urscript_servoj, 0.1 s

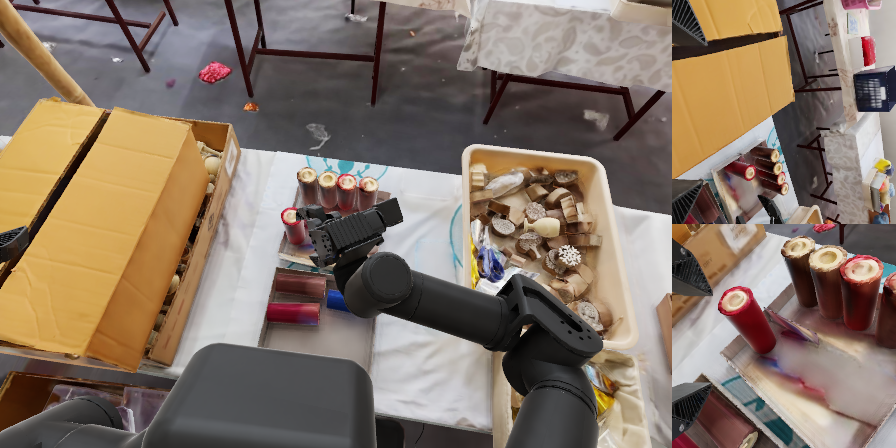R joints -58 -28 75 -122 -151 -48 -68, 425 73 162, 29 43 -86, -72 -49 -49, 78. L joints 64 49 120 -135 84 76 -42, 266 435 446, 75 -32 -58, -39 -92 1, 108. Camera 99 -52 923, 44 9 -89, 20 -98 0
servoj([-1.0152, -0.4851, 1.3051, -2.1236, -2.6399, -0.8440, -1.1831]) # right
rq_move(71) # right
servoj([1.1185, 0.8531, 2.1009, -2.3629, 1.4665, 1.3191, -0.7380]) # left
rq_move(0) # left

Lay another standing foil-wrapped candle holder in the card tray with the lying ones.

servoj([-1.0718, -0.4714, 1.3869, -2.0901, -2.5748, -0.7294, -1.1544]) # right
